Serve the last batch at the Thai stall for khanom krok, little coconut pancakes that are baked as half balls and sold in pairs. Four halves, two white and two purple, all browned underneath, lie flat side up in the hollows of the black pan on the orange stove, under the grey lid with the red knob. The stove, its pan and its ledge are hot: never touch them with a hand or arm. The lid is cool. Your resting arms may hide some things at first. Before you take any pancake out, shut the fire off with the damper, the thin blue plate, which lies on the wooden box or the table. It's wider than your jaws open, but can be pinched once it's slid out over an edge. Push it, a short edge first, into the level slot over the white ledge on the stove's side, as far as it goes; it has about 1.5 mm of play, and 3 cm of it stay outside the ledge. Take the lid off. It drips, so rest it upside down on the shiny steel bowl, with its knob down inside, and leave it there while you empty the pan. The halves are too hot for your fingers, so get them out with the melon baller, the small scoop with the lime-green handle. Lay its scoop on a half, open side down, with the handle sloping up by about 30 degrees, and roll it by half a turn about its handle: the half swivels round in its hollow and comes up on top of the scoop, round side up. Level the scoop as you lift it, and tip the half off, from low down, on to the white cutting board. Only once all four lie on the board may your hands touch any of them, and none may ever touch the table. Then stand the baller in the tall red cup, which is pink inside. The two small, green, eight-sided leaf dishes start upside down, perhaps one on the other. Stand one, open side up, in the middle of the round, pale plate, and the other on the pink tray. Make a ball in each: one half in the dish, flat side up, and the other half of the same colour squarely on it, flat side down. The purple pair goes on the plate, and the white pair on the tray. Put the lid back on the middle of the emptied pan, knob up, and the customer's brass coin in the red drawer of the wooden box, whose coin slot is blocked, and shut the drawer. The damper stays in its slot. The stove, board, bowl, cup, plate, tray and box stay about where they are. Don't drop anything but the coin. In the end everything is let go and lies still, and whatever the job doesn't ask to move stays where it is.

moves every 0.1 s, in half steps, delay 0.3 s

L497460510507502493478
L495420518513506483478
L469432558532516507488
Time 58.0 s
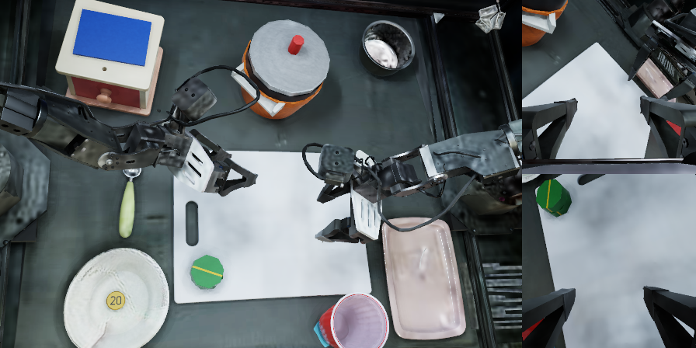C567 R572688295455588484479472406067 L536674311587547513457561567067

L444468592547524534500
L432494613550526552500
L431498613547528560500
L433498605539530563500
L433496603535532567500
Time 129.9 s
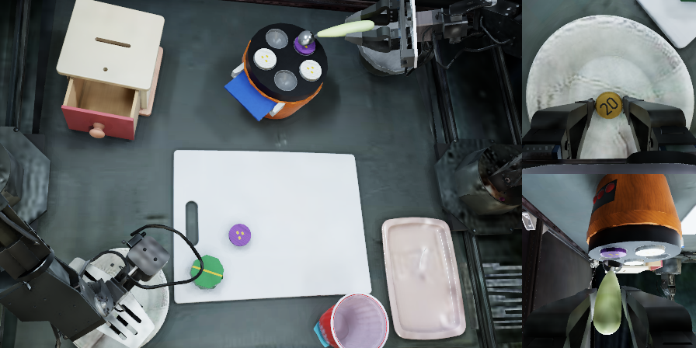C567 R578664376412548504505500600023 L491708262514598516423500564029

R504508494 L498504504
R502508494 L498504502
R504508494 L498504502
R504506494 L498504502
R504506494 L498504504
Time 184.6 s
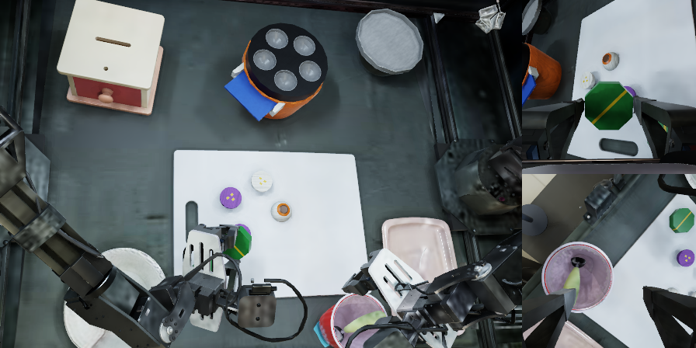C567 R576665262464593490565518426066 L536680283561553559493430571052

R441494581453514558500 L511462509574540474490
R443496582452512552500 L509462507574542474490
R448496574462516543500 L509462507570546474490
R463502557465508529500 L505474506544530482490
R464508553462502527500 L505474510542530481490
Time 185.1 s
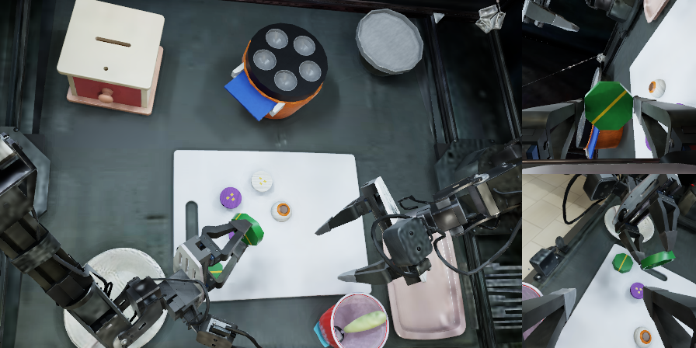C567 R563662279423556470546516413066 L539672285585506553494403522052

R451520540466494525500 L507472511540534477490
R437528535472494520500 L511468515538536473490
R447532508485496509500 L507476515520520482490
R455528490492498501500 L499488508507510491490
R471520490 L494496500
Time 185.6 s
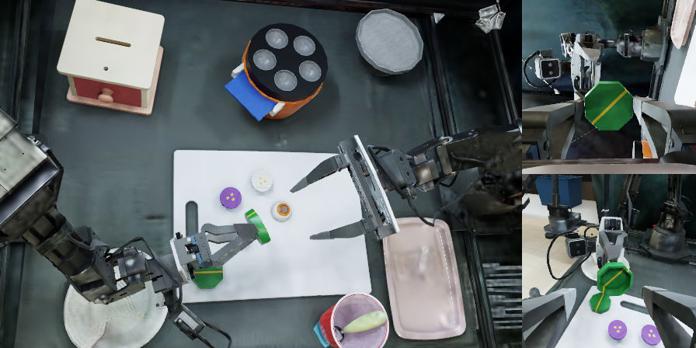C567 R552660291411527463539501408066 L542666286595478524480403490052

R485516493 L496498502
R495512494 L496498506
R496510496 L495498508
R496510496 L495498508
R496510496 L495498508
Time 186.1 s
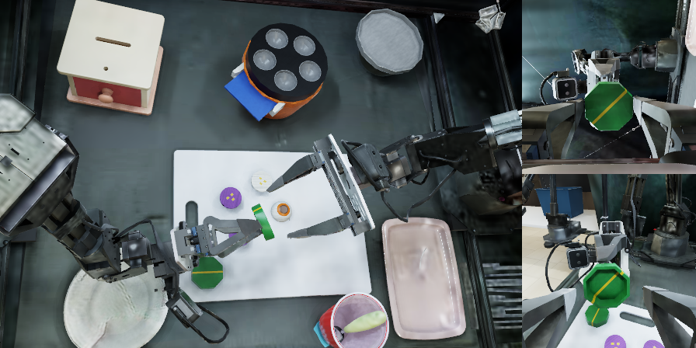C567 R546662290411525461539498408066 L542665286595474519476404487052

R496510496 L495498508
R498512496 L495498508
R498512496 L498498506
R498510498 L498498506
R498508498 L498498506
R498508498 L498498506
R498508498 L500498504
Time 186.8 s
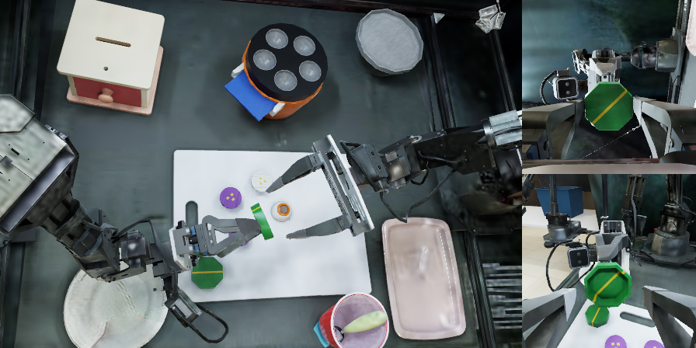C567 R546662290411525461540498408066 L542665286595474519476404488052

R498510498 L500498504
R498510498 L500498504
R498508498 L498498506
R498508498 L498498506
R498508498 L500498504
R498506498 L500498504
L500498504
L500500506
L498498506
L498500504
R487504493502498500500
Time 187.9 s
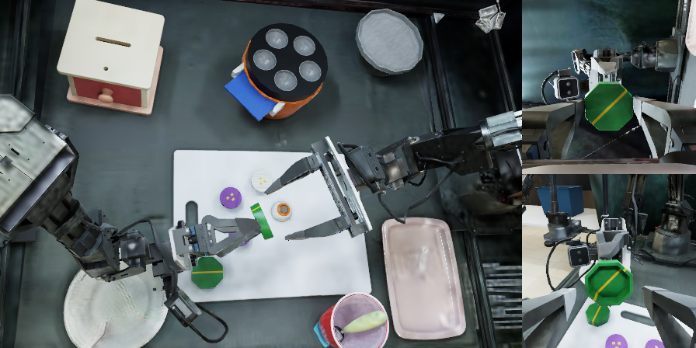C567 R546663289412525461540497408066 L542665286595474519476404488052

R471506486504496500500
R469506483504496500500
R475506488
R487504493
R494502498
R498500500502500500474
R500500500502498500474
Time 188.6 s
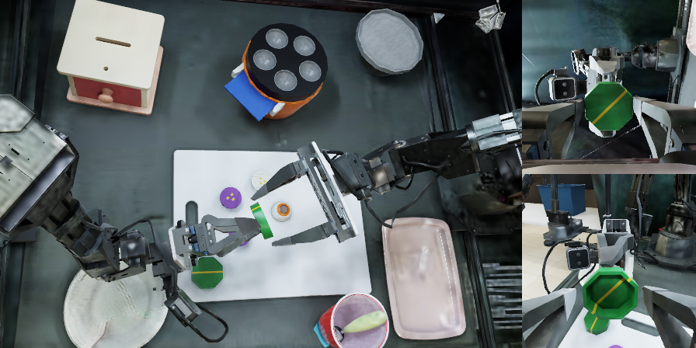C567 R540664287412526460542499409066 L541665286595473519475404488052

R500498500500498500484
R500500498502498500488
R500500498502500500488
R500500498500500500488
hold
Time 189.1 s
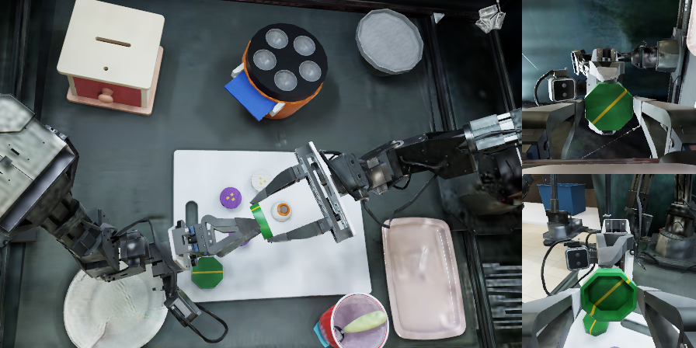C567 R540664287412526460542499409053 L541665286595473519475404488052

hold
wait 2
L502498500500498500517
L502498500500498500517
L500502500500500502511
L500500496
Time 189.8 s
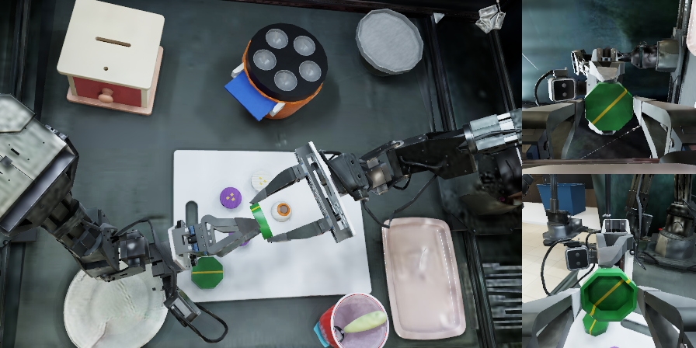C567 R540664287412526460542500409054 L541665287595474519475404488055

L500498496
L500498494
L501496492
L463506485
L424518478
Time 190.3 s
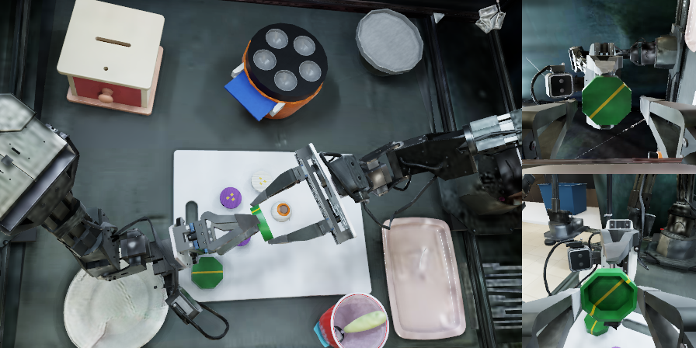C567 R540664286412526459542500409054 L541665288594474520476404488066

R538512497501504486490 L421510485485494513500
R575526492504508472490 L438500503469484530500
R618536482509508461490 L450486524441478537500
R640548475512506455490 L451486532422476540500
R650554476516502453490 L454488526411482537500
R650556482518500453490 L456490520407486532500
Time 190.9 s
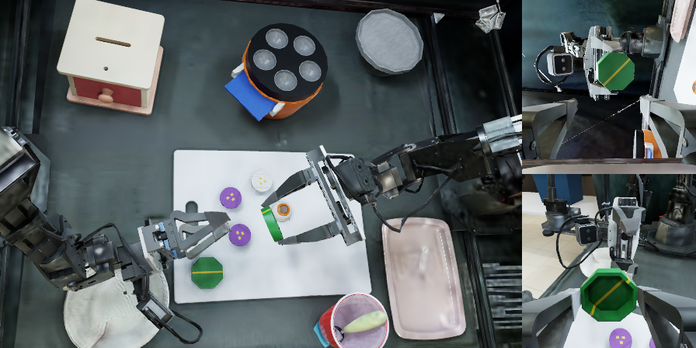C567 R550668286415538464538497408054 L528666290594491534489401504066

R650556484520496451490 L461488515404490524500
R652560482518494447490 L465484513402492516500
R658564481517492441490 L467480515401492508500
R660562479521488442490 L467476515402492502500
R658562483527484440490 L469476513410492493500
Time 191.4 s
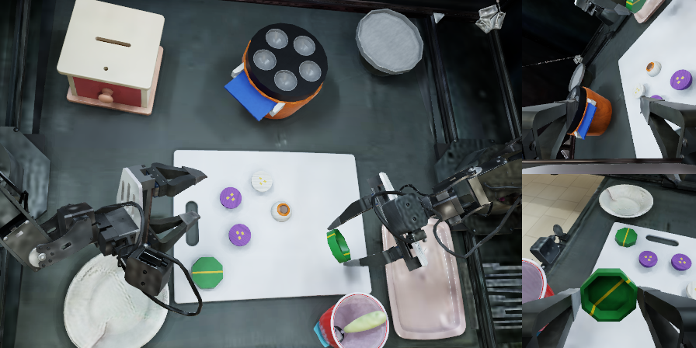C567 R580677281433568471537497407054 L517665298585539535505428569066

R656560485533482439490 L471480514419492487500
R651558488539480437490 L479486506441496487500
R642552486543478437490 L486488505457498488500
R605554491534484451490 L495492494479502492500
R573558496525488466490 L503496490492504495500
